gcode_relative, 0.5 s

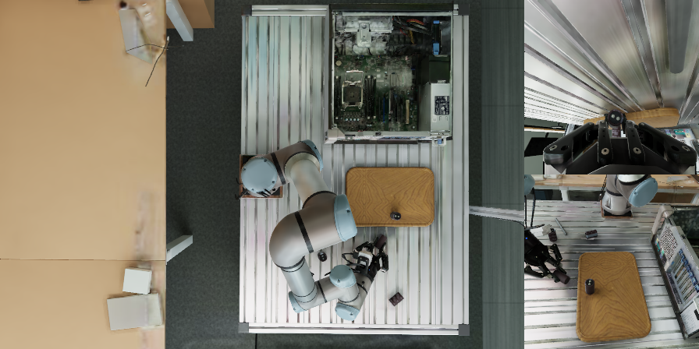R 429 -237 29, 47 67 -57, -83 56 -1, 29. Camera 52 -37 2010, -2 2 -100, 100 1 -2

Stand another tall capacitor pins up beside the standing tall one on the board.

G91 G1 X23.5 Y55.4 Z79.8 A-32.7 B11.5 C10.1 S0.0
